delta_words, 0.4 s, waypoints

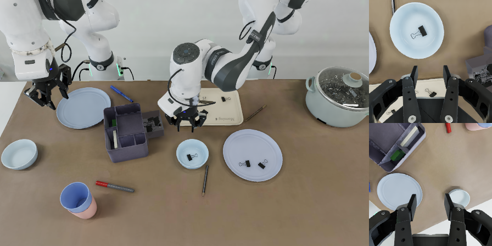R -367 594 501, -6 100 -1, -51 -4 -86, 48. L 20 764 523, 2 100 1, -99 2 10, 47. Camera 886, 2 81 58, 100 -2 0

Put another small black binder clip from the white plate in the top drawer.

R right 0 tipaway 0 open 1 L right 164 down 34 near 70 cw 26 tipleft 1 close 1
